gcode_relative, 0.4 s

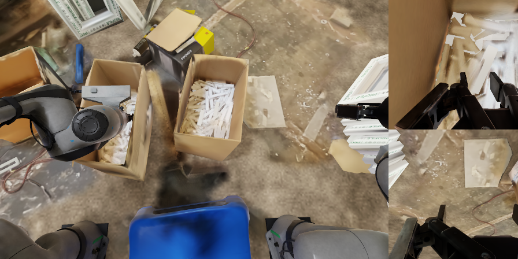R 345 -439 394, 47 -1 -88, 0 100 -1, 88. L 427 225 159, 42 9 -90, 6 -100 -7, 35. Camera 127 -17 907, 31 -2 -95, -3 -100 1

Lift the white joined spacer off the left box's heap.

T2 G91 G1 X0.0 Y-0.3 Z0.0 A-0.3 B-0.3 C0.3 S0.0
